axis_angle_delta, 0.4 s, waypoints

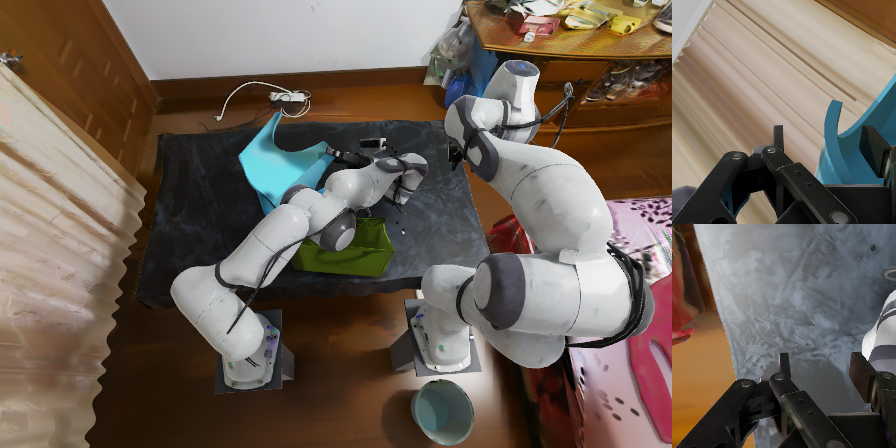R 379 -376 1040, 2 0 -100, 17 98 0, 50. L 508 30 998, 5 83 56, 60 42 -68, 62. Camera -197 42 1842, 46 -3 -89, -7 -100 0

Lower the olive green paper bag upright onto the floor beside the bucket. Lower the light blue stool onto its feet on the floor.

right position: 0.0 0.0 0.0; rotation: 0.99 -0.03 0.11 0.1; gripper: 5.1
left position: -0.1 0.0 7.0; rotation: 0.06 0.34 0.94 0.3; gripper: 6.2
